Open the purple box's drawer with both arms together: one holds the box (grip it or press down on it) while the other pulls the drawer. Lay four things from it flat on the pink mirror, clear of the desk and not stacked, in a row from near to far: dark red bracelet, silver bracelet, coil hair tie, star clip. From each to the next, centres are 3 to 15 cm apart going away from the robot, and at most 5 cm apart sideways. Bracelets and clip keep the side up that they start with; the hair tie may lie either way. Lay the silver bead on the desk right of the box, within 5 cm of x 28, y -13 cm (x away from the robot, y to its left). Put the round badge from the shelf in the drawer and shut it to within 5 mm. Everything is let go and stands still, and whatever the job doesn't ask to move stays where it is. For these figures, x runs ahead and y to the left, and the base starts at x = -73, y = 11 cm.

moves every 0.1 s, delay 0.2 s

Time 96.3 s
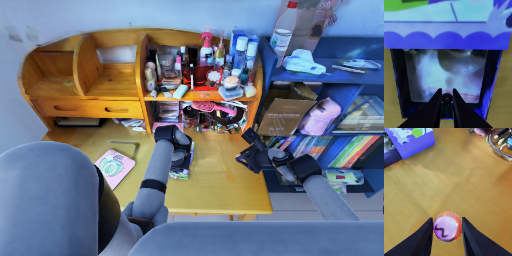C545 R545649357444567549566499575032e590603248 L487665351502599513599499487012e472604273

L498480501511506498500
L497482500510506499500
L496485501508504499500e491503485
L499493500504502499500e499502491
L497498499
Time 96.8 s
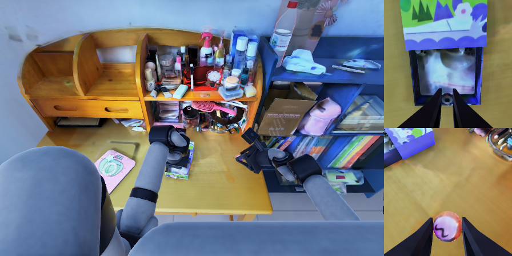C545 R545649357444567549566499575032e590603248 L487656352506596528598499480012e467606267

L498501499
L499501499
hold
L503500502500503500500
L506500505501505500500
L514500512501510499500
L520498518502514499500
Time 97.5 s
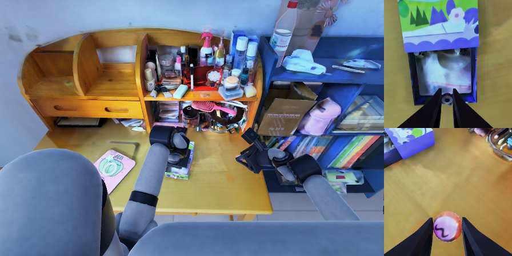C545 R545649357444567549566499575032e590603248 L488655352508595530597499477012e466606266

L525496522503517499500
L524496524503517499500
L512497516502510500500
L512496517502510500500
L521498519502515499500
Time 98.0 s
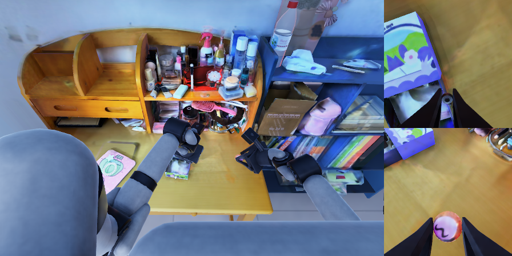C545 R545649357444567549566499575032e590603248 L501655360518594529588498453012e459598277

L514497517502511500500
L511493521504511501500
L519497523503515500500
L514497515502511500500
L514493520504511499500
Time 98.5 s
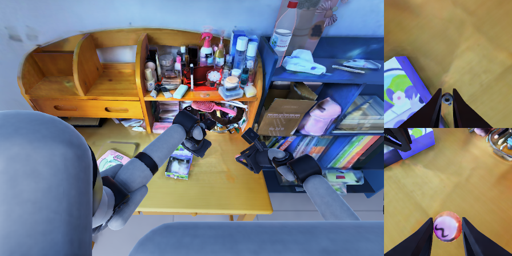C545 R545649357444567549566499575032e590603248 L511655366526593526575497434012e458589287

L522498522504516499500
L520507519502513500500
L517510517502507500500
L511519511
L508523506
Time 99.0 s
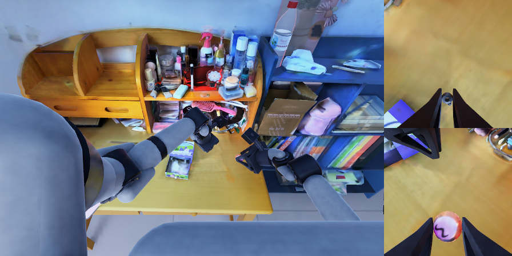C545 R545649357444567549566499575032e590603248 L520657374533592523560499420012e464580296

L504520504
L504517502
L503508502500500499514
L501501501500500499511
L499499500500500500506
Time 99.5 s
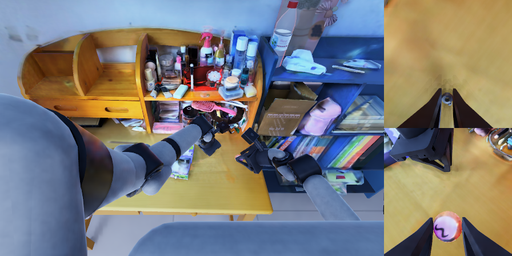C545 R545649357444567549566499575032e590603248 L523667377533592523558500419015e474579299

L499499501
L499498501
L499499501
L498499501
L498499501
L498493500
L498487498
R500499501500500500508 L497476496
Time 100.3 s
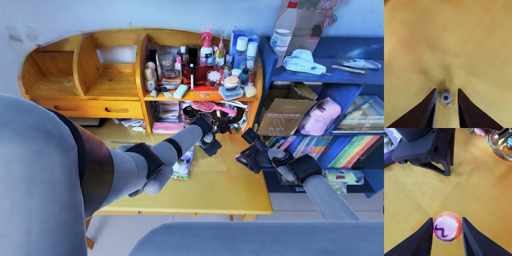C545 R545649357444567549566499575031e590603248 L524667377533591523558500419023e474579298

L492471495
L483474487
R500500500500500500508 L500500500500500500500
L500500500500500500500
L503496494
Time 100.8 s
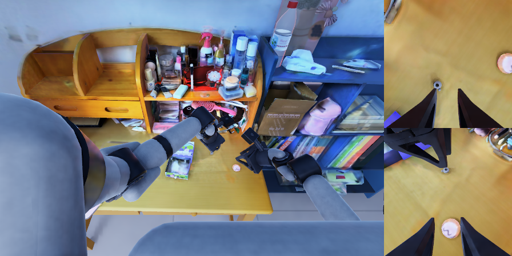C545 R545649357444567549566499575028e590603248 L525656374534591524558499419023e466580296

R500500500500500500508 L503488501
L494498504
L495500503
R501500500500500500508 L495500503
L495500503
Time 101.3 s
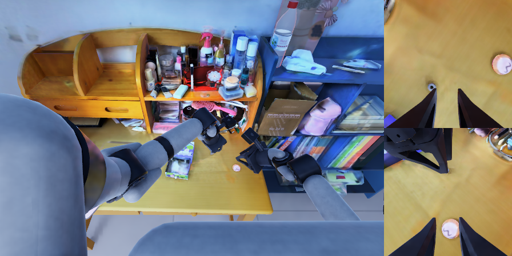C545 R545649357444567549566499575025e590603248 L527655372536591522557498418023e466580296

L495500503
R500499500500500500508 L495500503
L496499502
L498498501
R500499500500500500508 L498499501
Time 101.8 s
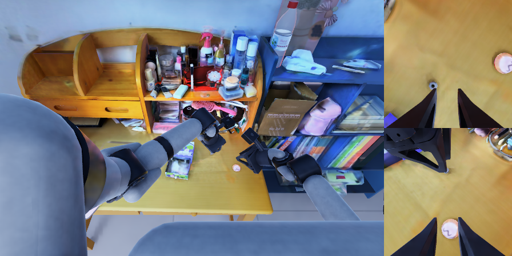C545 R545649357444567549566499575022e590603248 L526656372535591522557498418023e466580296

L498499501
R500506501500500500528 L496498498501499500500
R501512501500500500529 L493498494502497499500
R502523501499500499517 L487498486502494498500
R500528502 L481501477502492498500
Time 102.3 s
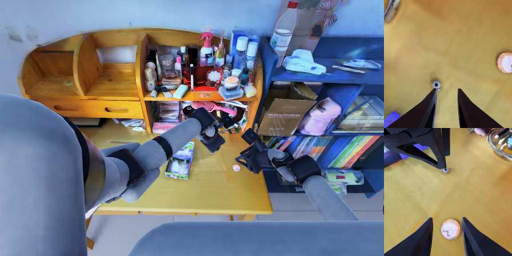C545 R545651357444567549566500575040e589603248 L525655373535590525558500419023e464581295

R500526502 L475502472503490498500
R500519503 L472503469503489497500
R500512504 L476504471502491498500
R499508502 L477504471502491498500
R499506501 L478500471504490497500
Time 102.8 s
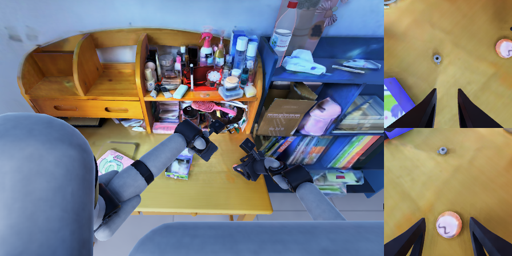C545 R546664358444567548566500575049e586604249 L516653363534586537570503429023e453591281

R499505501 L476501468504490497500
R499505501 L475503466503490497500
R499505501 L476501468504489496500
R499504501 L478500470504489496500e497514447
R499502501 L477504469504489496500e503513444
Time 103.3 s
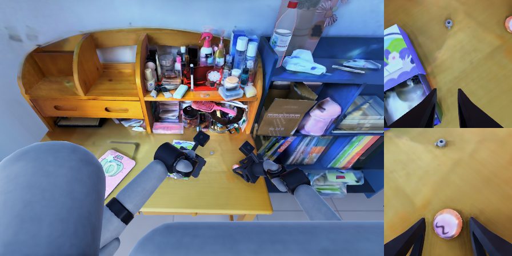C545 R546667358444567549566500575049e585605250 L503652350530581550582505444023e445600260

L476506470505488496500
L484507477503491497500
R499500500500501500495 L484508482504490497500
R499500500500501500495 L480506486508486496500e521505454
R500500499500500500492 L477512483507484496500e529506451
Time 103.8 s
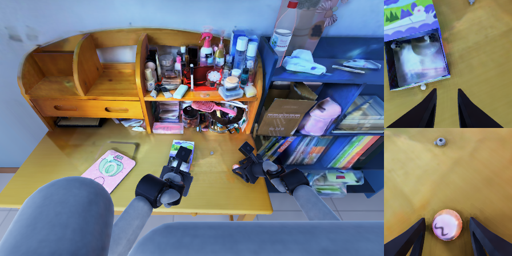C545 R546668358444567549566500575048e585605251 L492654339524575562592503462023e446604236

R500500499500500500492 L484517481506485493500
R500500499500500500492 L488511489505489495500
R500500500500500500492 L487508493503492498500
R500493499500500500492 L494503497502496499500e517501488
R499487498500500500492 L498500499e516502492
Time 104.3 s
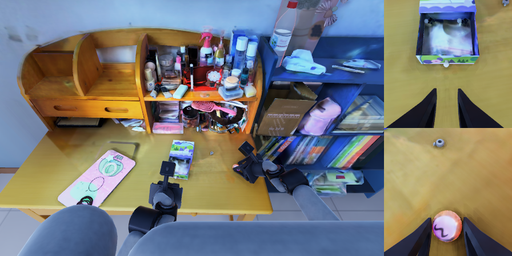C545 R546668359444567550566500575034e585605251 L482659333512566574599499484023e456606219

R497481498500500499495 L503500498
R496481499500500500495
R496484498500500500506
R496488497
R497492497
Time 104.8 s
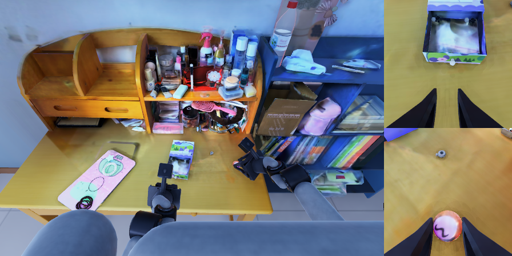C545 R545662359445567550566498575032e586604250 L481660333510565576599499487023e460607217

R496492498 Le508500497
R496492498 L500498501e509500497
R496491498 L501498500
R496491498 L501498500
R497492498 L500498500
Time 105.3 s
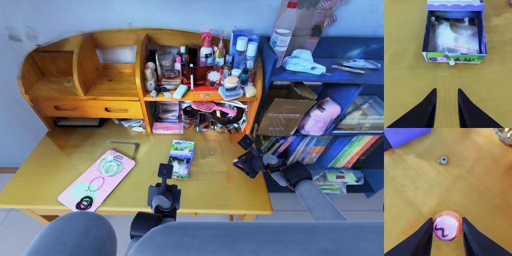C545 R544658358446567550566498575032e587604249 L481660333510565576599500487023e462607216

R497495498 L500498500
R498497498 L500498500
R498498498 L500498500
R498498498
R498498498
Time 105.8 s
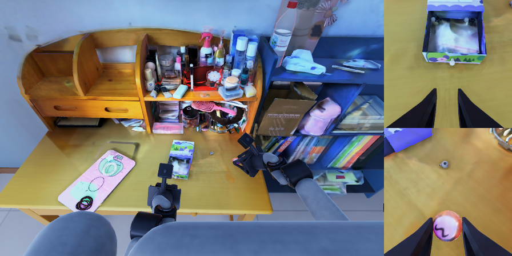C545 R543656358446567550566498575032e587604249 L481660333510565576599499487023e462607216

R498498498
R499498499
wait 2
R495498499500498500500
R491498499499497499500
R480496499499493498500
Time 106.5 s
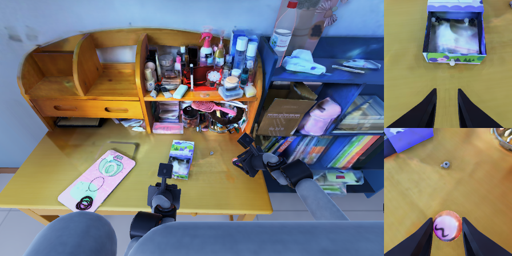C545 R543656358445567550566499575032e587604249 L481659333510565576599499487023e462607216

R474492502500490497500
R469492502499488496500
R469493502498488495500
R471494502498490495500
R470493503499490495500
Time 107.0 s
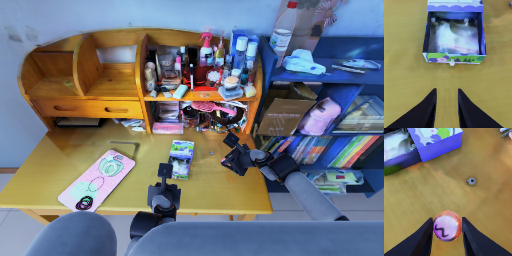C545 R529654356441571539554499584032e587602255 L481659333510565576599499487023e462607216

R468494502499488495500
R466493502498487496500
R482494504499493497500
R481493505500493497500
R474496501499490495500
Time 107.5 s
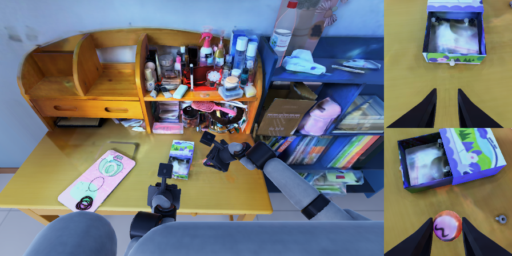C545 R512652355440576525536498593032e584599267 L481659333510565576599499487023e462607216

R463494499498488496500
R479491505500493498500
R481495506499493497500
R477501502498491495500
R472497500499490496500
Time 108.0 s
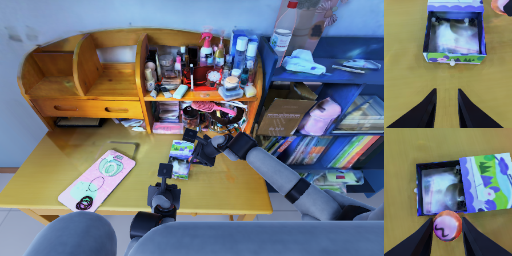C545 R500650355441579515522498597032e578596276 L481659333510565576599499487023e462607216

R477496505500495499500
R485502506
R487505503
R488504501
R490502502
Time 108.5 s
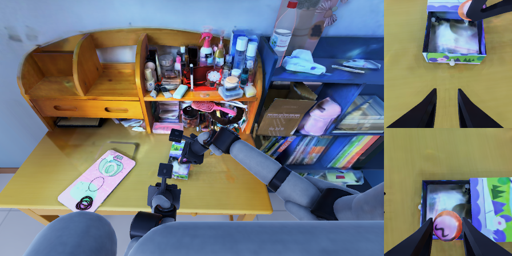C545 R490651355443582508514500599032e571594283 L481659333510565576599499487023e462607216

R493503502
R494504502
R493504502
R492504502
R494503501
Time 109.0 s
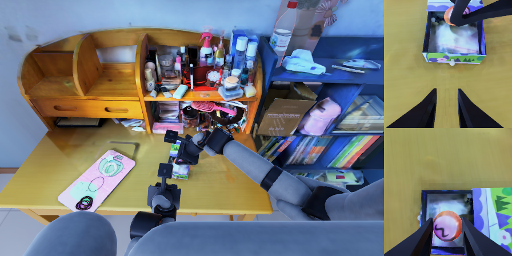C545 R486653355443582507514500599032e568594284 L481659333510565576599499487023e462607216

R497501501
hold
hold
hold
R501505501
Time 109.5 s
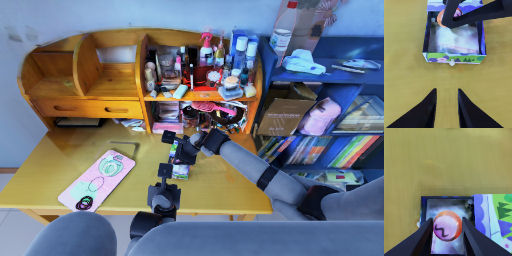C545 R484654356443582507513500599032e565594285 L481659333510565576599499487023e462607216

R501509500
R501515500
R501519500
R501517500
R502512502
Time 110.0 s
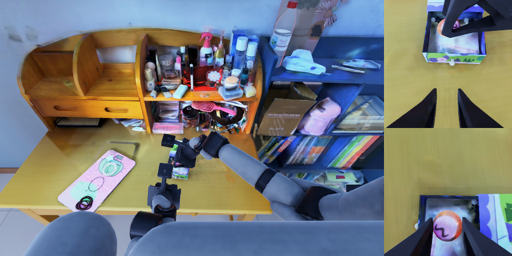C545 R483659355443582507512500599032e564595284 L481659333510565576599499487023e462607216

R501504503501500500514
R501500503501500500509
R501499503
R502499503
R502499503
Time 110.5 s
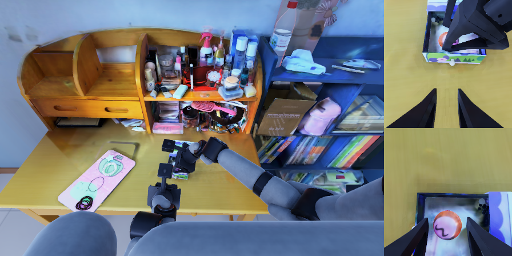C545 R483663354443582507511500599042e563595284 L481659333510565576599499487023e462607216

R502498503
R502498503
R502499503
R502493503
R502487502
R502476503
R502469504
R506477517500500498500
R512491530499500496500
R513498528499500496500 Le505500499
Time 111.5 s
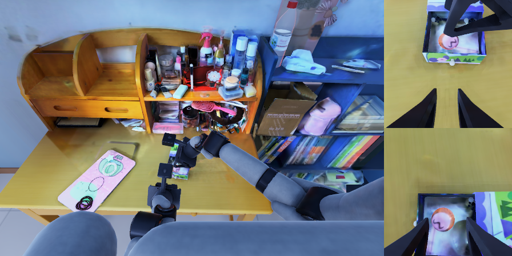C545 R484655356444582508512499599041e565594285 L481659333510565576599499487023e462607216

R513497531500500497500 Le505500499
R510498530499500497500
R508498524
R504498518501500499500 L501502505
R504502515500499499500 L502504508
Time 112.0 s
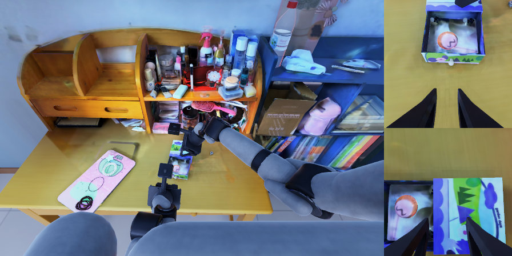C545 R490656369450586507513500599041e560587293 L481660333511565576599499487023e463607216

R506502511 L502504507
R503499506 L503503509
R499499503 L504505510
R501502502 L503504510
R504502502 L503503509
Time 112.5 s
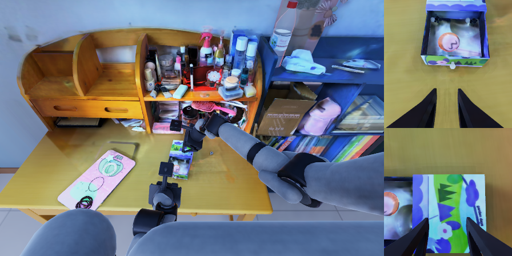C545 R491658374451587507512499599041e556584297 L481662335510565575599500488023e464608218

R502500502 L502502506
R502500502 L503501506
R503502502 L503502507e509502505
R504503501 L504503508e510502505
R505503501 L503502507
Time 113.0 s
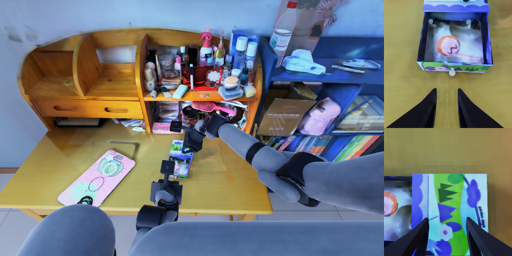C545 R491659374450587506512500599041e555583297 L482664338510565575599500487023e465609221

R504502501 L501500504
R504502501 L502499503
R504502501 L502499502
R504502501 L502499502
R505502501 L502499501
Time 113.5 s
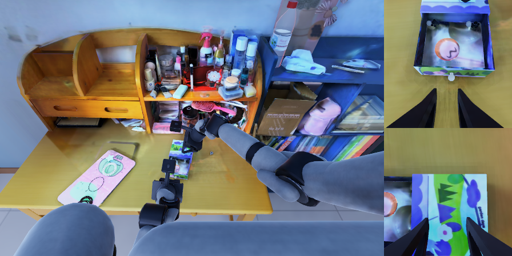C545 R491659374450586506511499599041e555583297 L482665340510565575599500488023e467610223

R505502501 L502499501
R504502501 L502499501
R504502501 L502499501
R505502501 L502499502
R505502501
R504502501
R504502501
R505502501 L502500507
R505502501 L504502513
R505502501 L504500519
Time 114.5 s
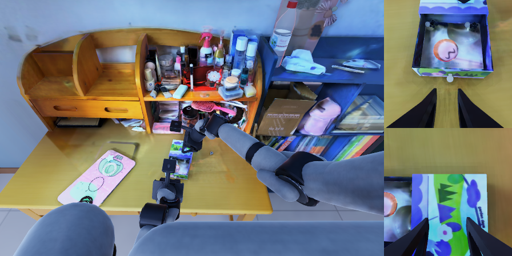C545 R491659374450586506511499599041e555583297 L483665340510565575599500487023e467610224

R504502501 L503498522
R504502501 L503497523
R505502501 L503497523e512502520
R505502501 L503497523e513502520
R505502501 L504498522
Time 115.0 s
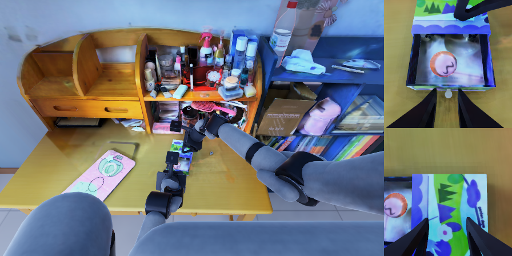C545 R491659374450586506511499599041e555583297 L485665350510564576599500487023e469612232

R505502501 L503498522
R505502501 L502498522
R505502501 L501498517
R504502500 L501498512
R504502500 L501500508
